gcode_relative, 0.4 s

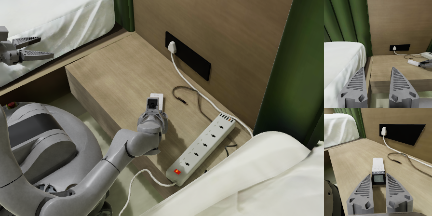R 547 -160 25, 52 59 -62, 75 -66 0, 53. L 342 253 185, 93 -1 -36, -3 -100 -3, 99. Camera -16 -902 1125, 41 51 -75, 78 -62 0

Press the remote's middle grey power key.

T1 G91 G1 X-4.4 Y34.7 Z42.0 A1.0 B-3.8 C3.6 S11.5
T2 G91 G1 X29.7 Y-44.1 Z-7.5 A-0.1 B1.9 C-3.5 S21.4
